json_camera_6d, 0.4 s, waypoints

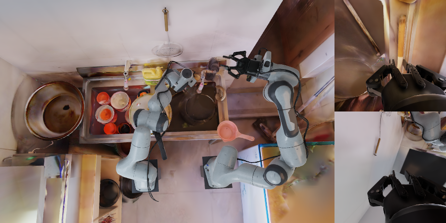R 277 -246 1121, -95 -26 16, -25 96 9, 39. L 137 -267 1893, 1 -3 100, -4 -100 -3, 33. Camera 1794, -6 -24 -97
{"right": {"position": [0.277, -0.246, 1.121], "rotation": [0.176, -0.041, 0.983, -0.252, 0.964, 0.085], "gripper": 0.039}, "left": {"position": [0.137, -0.267, 1.893], "rotation": [-0.999, 0.038, 0.010, -0.038, -0.999, -0.028], "gripper": 0.033}}

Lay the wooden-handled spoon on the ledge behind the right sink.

{"right": {"position": [0.277, -0.246, 1.121], "rotation": [0.174, -0.040, 0.984, -0.257, 0.963, 0.085], "gripper": 0.040}, "left": {"position": [0.141, -0.267, 1.769], "rotation": [-1.000, 0.029, 0.004, -0.029, -0.999, -0.029], "gripper": 0.034}}
